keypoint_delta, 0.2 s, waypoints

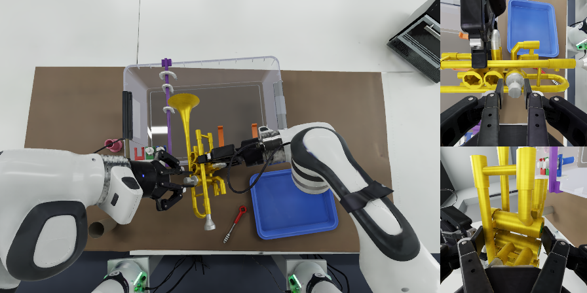R -40 584 30, -96 19 -20, 22 97 -14, 76. L -77 529 -16, 63 78 -3, 14 -15 -98, 30. Camera 891, 1 99 13, 100 -1 0

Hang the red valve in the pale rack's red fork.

R500500501508539492491461504 L497499497502499505503498497
